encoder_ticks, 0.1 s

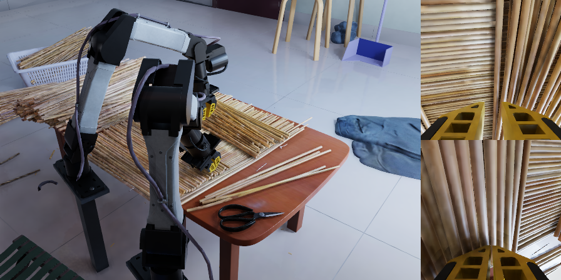R joints 46 102 57 -21 21 -53, 303 7 28, 51 3 -86, 86 9 51, 0. L joints -5 116 92 -58 1 -98, 417 195 70, 14 -2 -99, 99 7 14, 14. Camera -242 -688 671, 52 67 -53, 79 -61 0
2577,3209,2692,1804,2285,1440,0,1995,3363,3093,1388,2061,929,14

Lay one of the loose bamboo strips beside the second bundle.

2582,3220,2686,1801,2263,1443,0,1981,3362,3068,1451,2041,936,13
